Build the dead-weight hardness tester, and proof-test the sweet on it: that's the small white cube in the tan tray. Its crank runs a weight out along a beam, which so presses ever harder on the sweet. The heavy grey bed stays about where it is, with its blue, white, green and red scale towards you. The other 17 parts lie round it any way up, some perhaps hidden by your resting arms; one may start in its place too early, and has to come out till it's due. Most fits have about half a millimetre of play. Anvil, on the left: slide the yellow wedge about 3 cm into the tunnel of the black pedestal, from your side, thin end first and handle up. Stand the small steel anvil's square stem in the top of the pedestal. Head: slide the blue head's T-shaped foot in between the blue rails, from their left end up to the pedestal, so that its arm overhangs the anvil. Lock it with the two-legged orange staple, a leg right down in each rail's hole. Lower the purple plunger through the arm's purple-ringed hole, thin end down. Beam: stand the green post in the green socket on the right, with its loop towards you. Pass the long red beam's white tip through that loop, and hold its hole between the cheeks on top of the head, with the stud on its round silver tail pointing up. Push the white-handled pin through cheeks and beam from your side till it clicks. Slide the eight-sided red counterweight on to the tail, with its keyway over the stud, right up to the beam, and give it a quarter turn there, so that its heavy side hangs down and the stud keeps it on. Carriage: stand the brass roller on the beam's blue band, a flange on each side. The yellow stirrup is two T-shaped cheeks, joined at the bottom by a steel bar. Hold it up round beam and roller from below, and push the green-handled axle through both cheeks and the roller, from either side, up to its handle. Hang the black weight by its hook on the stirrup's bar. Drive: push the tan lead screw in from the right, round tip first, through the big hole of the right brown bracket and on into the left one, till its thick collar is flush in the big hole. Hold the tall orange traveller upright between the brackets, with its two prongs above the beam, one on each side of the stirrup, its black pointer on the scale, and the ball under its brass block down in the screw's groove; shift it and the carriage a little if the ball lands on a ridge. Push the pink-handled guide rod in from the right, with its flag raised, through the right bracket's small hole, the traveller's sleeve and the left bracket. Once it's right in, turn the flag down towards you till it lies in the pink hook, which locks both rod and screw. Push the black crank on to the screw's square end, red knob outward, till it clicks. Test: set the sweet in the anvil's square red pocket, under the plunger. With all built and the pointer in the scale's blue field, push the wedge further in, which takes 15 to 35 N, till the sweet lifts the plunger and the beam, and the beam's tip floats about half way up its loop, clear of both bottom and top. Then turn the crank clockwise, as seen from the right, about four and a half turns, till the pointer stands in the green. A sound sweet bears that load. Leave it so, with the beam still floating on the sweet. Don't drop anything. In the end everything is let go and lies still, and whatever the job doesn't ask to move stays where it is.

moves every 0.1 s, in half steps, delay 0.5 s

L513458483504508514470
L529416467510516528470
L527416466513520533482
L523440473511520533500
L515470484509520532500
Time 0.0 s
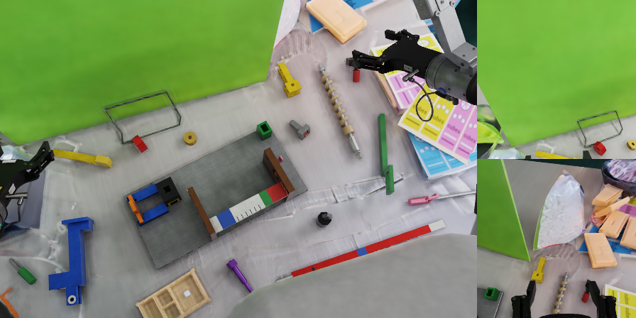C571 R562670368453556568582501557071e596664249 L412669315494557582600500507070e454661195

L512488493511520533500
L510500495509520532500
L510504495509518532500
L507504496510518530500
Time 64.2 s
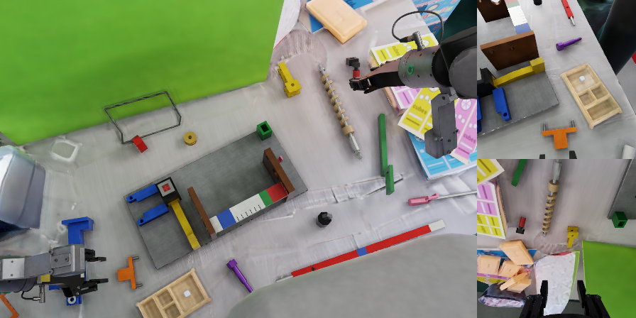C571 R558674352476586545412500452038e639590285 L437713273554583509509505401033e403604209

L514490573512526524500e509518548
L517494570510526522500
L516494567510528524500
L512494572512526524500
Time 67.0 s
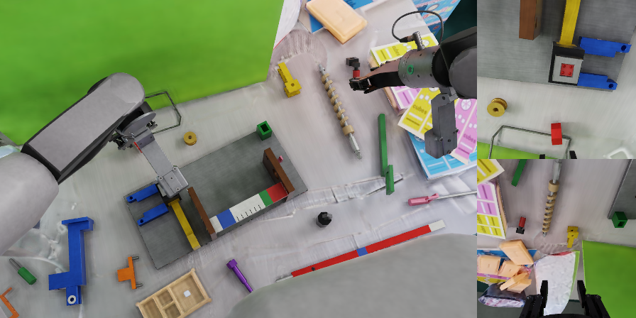C571 R558674352476586545412500452038e639590285 L448713338485597521420500440033e426611260

L490546505499494502500
L492536506
L494528505
L494522505500498500500
L497516503
L498514501
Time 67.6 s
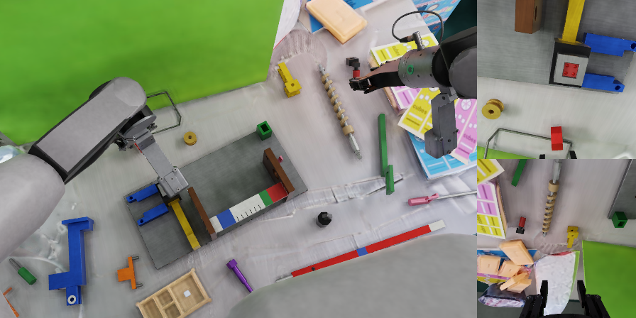C571 R558674352476586545412500452038e639590285 L446719340484596521421500438033e428614261

L498514501
L498514501
L497512503
L497512503
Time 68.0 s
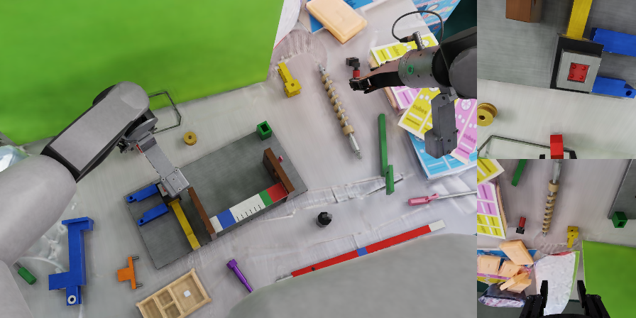C571 R558674352476586545412500452038e639590285 L446724341483596521422500437033e431617263

L498508501500500500467
L500502500500500500467
L500500500500500500480
L500500500500500500483
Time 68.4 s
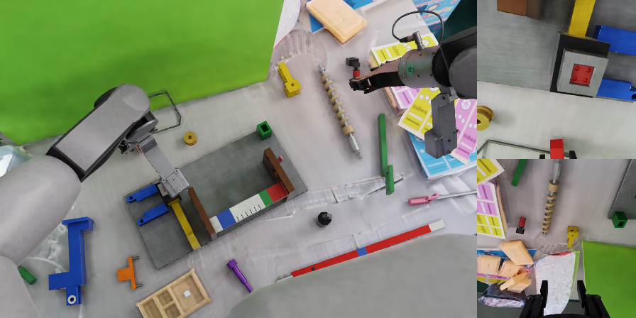C571 R558674352476586545412500452038e639590285 L445726341483596521422500437033e432618263

L500500500500500500482
L500500500500500500482
hold
hold
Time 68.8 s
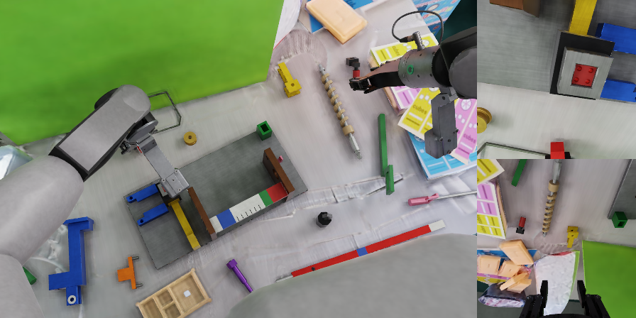C571 R558674352476586545412500452038e639590285 L445727341484596521422500437018e433618263

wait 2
L500478500
L498454499
L482448490500502500490
L468454480501504498490
L453472463500508500490
L446484457500510500490
L446490451498508499490
L445490452498508499490
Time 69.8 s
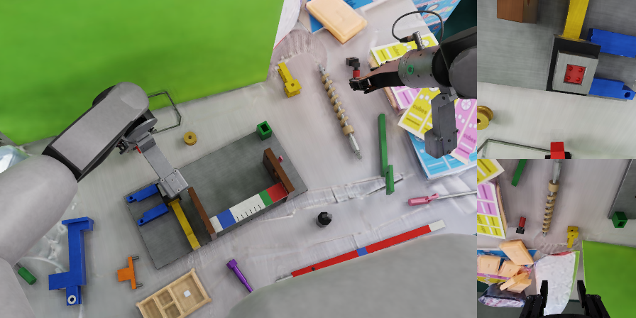C571 R558674352476586545412500452038e639590285 L444722339484597520422500438018e429616261

L445490452498510499490
L443490452498510501490
L466492473e479496467
L470498474500504500490e482502468
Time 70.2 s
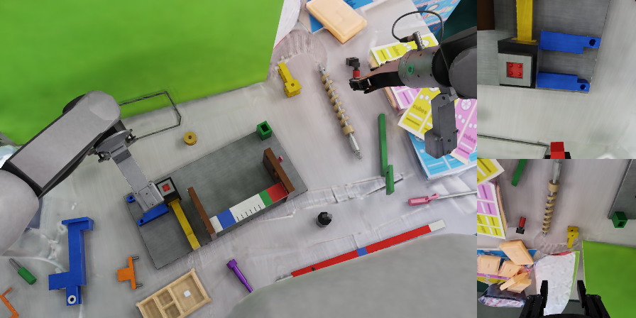C571 R558674352476586545412500452038e639590285 L435718330485597520418499443018e420611253

L471504471501506498490
L465506469
L482518482
L492526491500502500490
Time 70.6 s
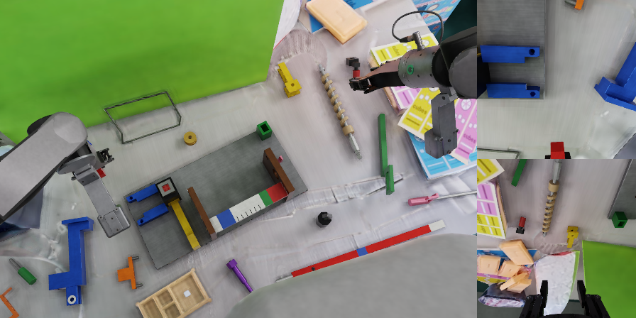C571 R558674352476586545412500452038e639590285 L425717321486597519414497449018e413608245

L493526494
L496520499
L499516502
L499514502
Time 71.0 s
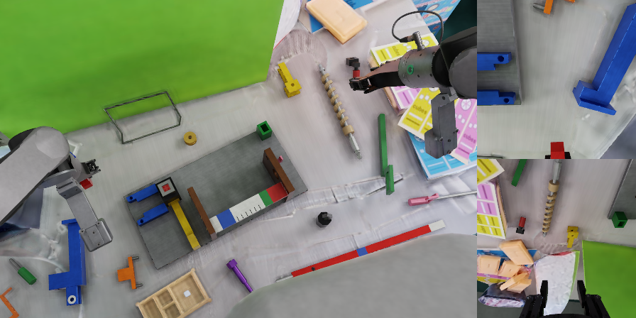C571 R558674352476586545412500452038e639590285 L420719317487597520413498451018e411608241

L499514502
L499508502
L499508502
L497510503
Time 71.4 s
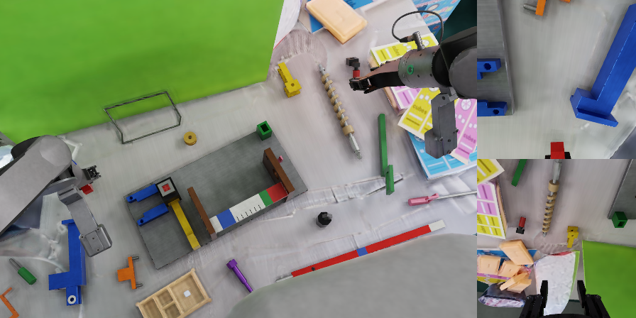C571 R558674352476586545412500452038e639590285 L419724316487597519412498452018e412610241

L498510501
L499504502
hold
hold
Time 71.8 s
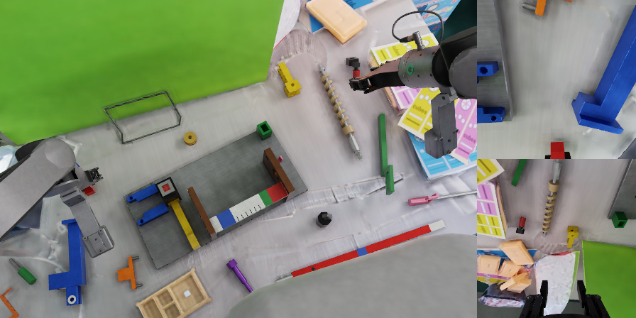C571 R558674352476586545412500452038e639590285 L420726316487597519412498452018e412611242

hold
L500500500500500500514
L500500500500500500510
L500500500500500500507
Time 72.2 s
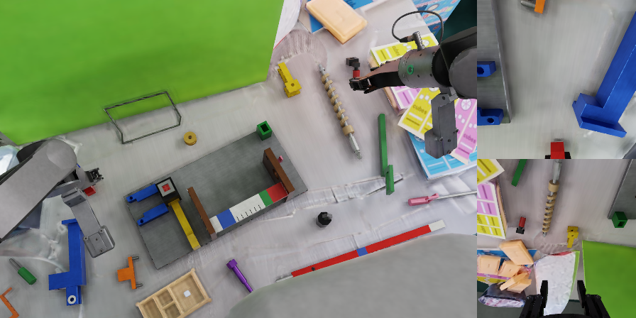C571 R558674352476586545412500452038e639590285 L419727316487597519412498452018e413612243

hold
hold
hold
hold
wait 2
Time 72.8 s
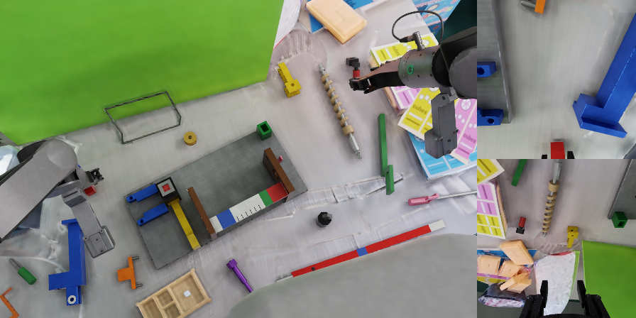C571 R558674352476586545412500452038e639590285 L419727316487597519412498452027e412611242

hold
L501470496
L505442491
L502414501504490493510
L498402508506482487510
L487392515508474486507
L484388518509468484500
L485406514510466482500
L486426511510466482500e488492457
L488456497507466483500e490502457
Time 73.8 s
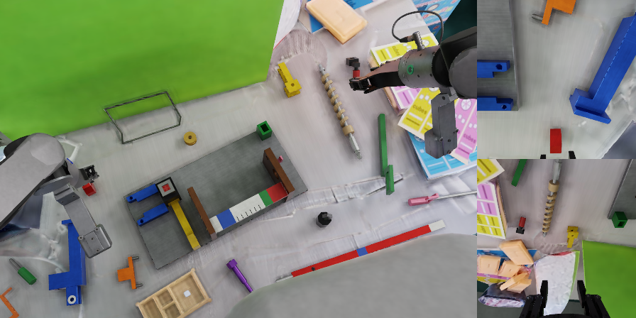C571 R558674352476586545412500452038e639590285 L420713314490598519416502446035e409606236

L493478489508466481500
L495494482508468481500
L492496483508466481500
L495496482506466481500
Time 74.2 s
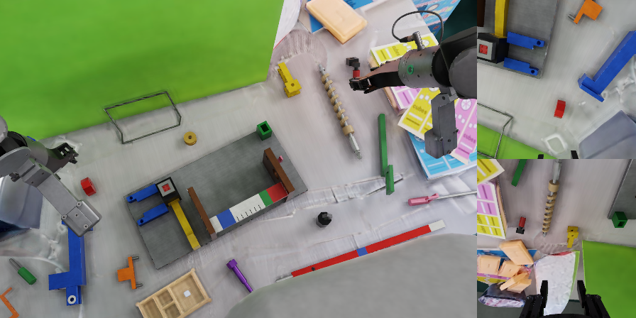C571 R558674352476586545412500452038e639590285 L417695316497597522433515428037e405600228

L494494484507466483500
L494496484507466483500
L495496482506468481500
L493496481506468481500
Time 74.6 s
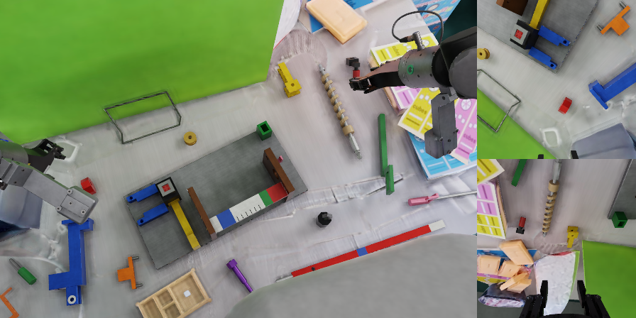C571 R558674352476586545412500452038e639590285 L416692314504596528456527415037e404600220

L493496481508466481500
L496498480507466483500
L496498478505466483500
L498498479506466481500
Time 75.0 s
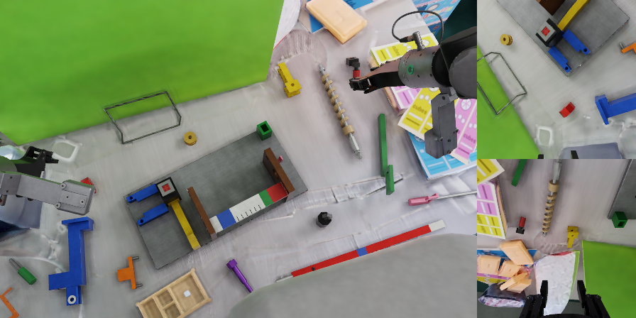C571 R558674352476586545412500452038e639590285 L415691311510594534482535408037e403600212

L497498476506466481500
L498500472505468483500
L500502471507468483500
L503504468507466483500
